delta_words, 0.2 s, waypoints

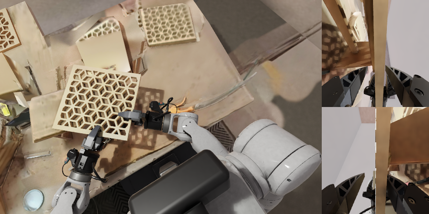R -146 643 143, -99 -3 16, -3 100 1, 45. L -239 661 100, 28 1 96, 0 -100 0, 55. Camera 853, 0 96 28, 100 0 0

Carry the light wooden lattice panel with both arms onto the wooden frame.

R right 1 down 9 near 4 tipright 2 open 1 L right 1 up 3 away 1 tipaway 0 open 3
